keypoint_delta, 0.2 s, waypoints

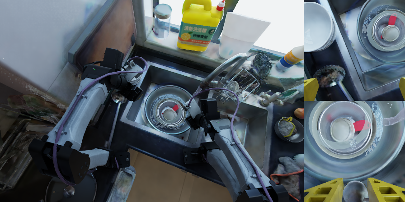R 197 744 204, -21 90 39, 82 -6 57, 27. L -104 596 306, 28 91 30, 74 -1 -67, 94. Camera 969, -1 93 37, 100 1 0

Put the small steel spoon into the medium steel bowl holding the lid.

R464512521525503510515495506 L500500500500500500500500500
